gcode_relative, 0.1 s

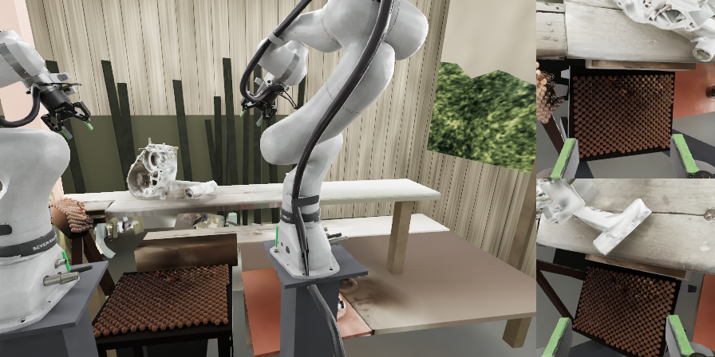R 410 -281 395, 42 47 -78, 15 -88 -45, 77. L 453 355 353, 27 -37 -89, -4 -93 37, 76. Camera -705 -59 453, 93 -25 -26, -26 -97 0

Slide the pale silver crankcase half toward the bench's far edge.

T1 G91 G1 X6.9 Y11.5 Z-1.8 A2.4 B0.2 C0.0 S76.5
T2 G91 G1 X11.4 Y-4.2 Z-6.4 A-2.3 B0.4 C0.1 S76.1
